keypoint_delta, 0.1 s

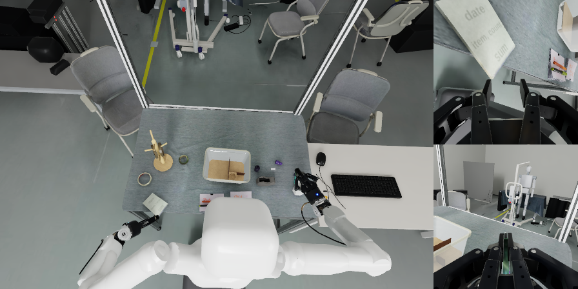R 435 1031 416, -39 7 92, 91 -11 39, 8. L -307 1241 219, 56 66 49, 71 -69 12, 45. Camera 1291, 2 88 48, 100 -2 0

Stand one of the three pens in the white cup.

R527504496525483513512487503 L498513487494489516509489510
